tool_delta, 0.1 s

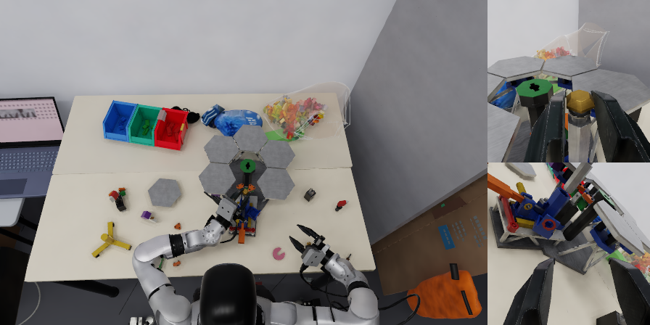R 177 955 261, -71 14 69, 46 -64 61, 43. L 17 898 373, 58 -3 81, 81 1 -58, 20. Camera 1102, 1 88 47, 100 -1 0

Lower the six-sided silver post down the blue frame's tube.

R500500500500500500499 L500500500500500500480
